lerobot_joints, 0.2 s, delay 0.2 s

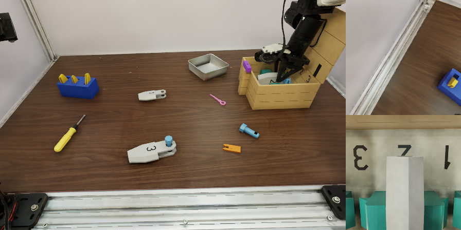R joints 3 123 99 -66 -14 -87, 412 -338 59, -1 23 -97, 100 0 -1, 23. L joints 3 67 65 -44 -19 -15, 323 474 246, 63 36 -69, 46 -89 -4, 88. Camera -215 10 454, 75 1 -66, -1 -100 -3
{"right_j1.pos": 3.3, "right_j2.pos": 123.2, "right_j3.pos": 99.4, "right_j4.pos": -65.8, "right_j5.pos": -13.9, "right_j6.pos": -87.2, "right_grip.pos": 27, "left_j1.pos": 2.8, "left_j2.pos": 67.1, "left_j3.pos": 65.4, "left_j4.pos": -44.3, "left_j5.pos": -19.3, "left_j6.pos": -15.4, "left_grip.pos": 100}

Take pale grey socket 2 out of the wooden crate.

{"right_j1.pos": 3.5, "right_j2.pos": 120.7, "right_j3.pos": 104.2, "right_j4.pos": -71.2, "right_j5.pos": -13.6, "right_j6.pos": -87.0, "right_grip.pos": 0, "left_j1.pos": -9.0, "left_j2.pos": 50.8, "left_j3.pos": 41.9, "left_j4.pos": -20.6, "left_j5.pos": -17.0, "left_j6.pos": -0.1, "left_grip.pos": 100}
